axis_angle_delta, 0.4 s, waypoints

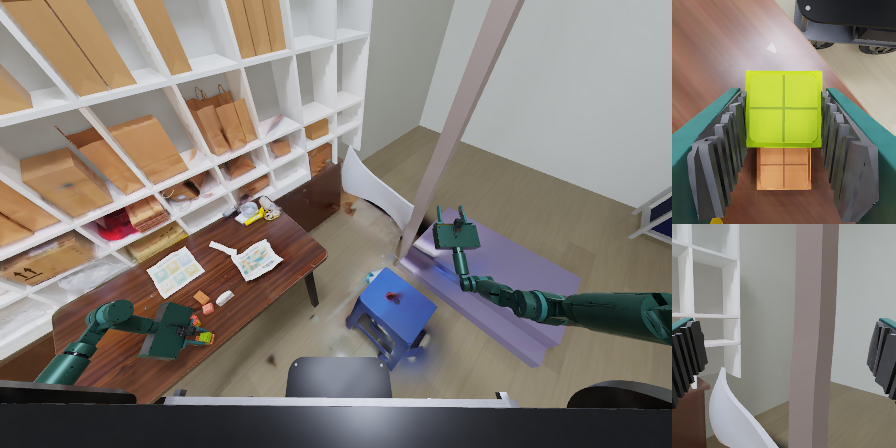R 677 -452 244, 94 0 33, 0 -100 1, 80. L 242 486 42, 4 -43 -90, -100 -9 0, 32. Base. Camera 61 1 891, 64 1 -77, 1 -100 -1

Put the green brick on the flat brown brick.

right position: 0.0 0.0 0.0; rotation: 0.31 0.91 -0.29 0.1
left position: 0.1 -0.2 -0.3; rotation: -0.47 -0.17 0.86 0.8; gripper: 2.6
base: 0.0 0.0 0.0
